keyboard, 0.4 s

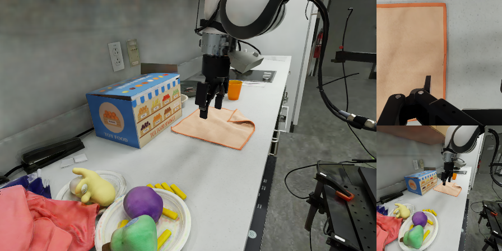R 53 246 566, -11 99 2, -55 -5 -83, 89. Camera 359, -2 45 89, 100 5 0

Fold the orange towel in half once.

> a5 f15 w15 i1
